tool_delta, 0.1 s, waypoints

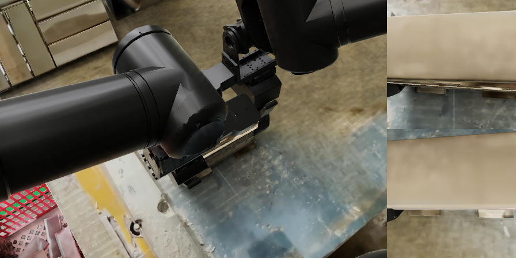R 115 639 328, 11 98 -19, -51 22 83, 13. L -37 639 239, -12 98 18, 52 22 -83, 13. Camera 670, 0 89 45, 100 0 0

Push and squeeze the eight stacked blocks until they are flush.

R488499498497512498540 L494500496497513499540
